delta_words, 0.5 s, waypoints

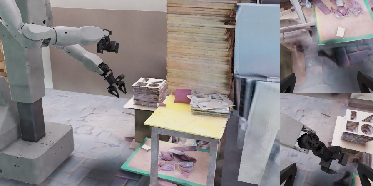R -196 465 2053, 9 63 77, 99 0 -11, 89. L -127 776 2103, 59 72 -36, -52 0 -86, 89. Base. Camera 1307, 0 34 94, 100 0 0

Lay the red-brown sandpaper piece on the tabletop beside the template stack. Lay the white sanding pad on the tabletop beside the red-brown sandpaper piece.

R left 1 down 120 tipaway 0 L down 119 close 1
